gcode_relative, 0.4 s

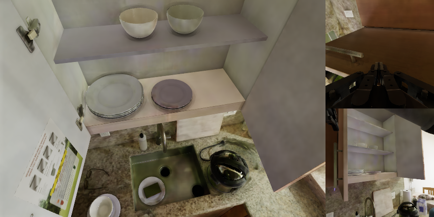R 276 349 1049, 78 -45 -42, 41 -14 90, 1. Camera 147 5 1455, 63 -16 -76, -24 -97 0

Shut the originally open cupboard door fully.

G91 G1 X-2.0 Y-14.7 Z-0.6 A0.0 B0.0 C0.0 S0.3
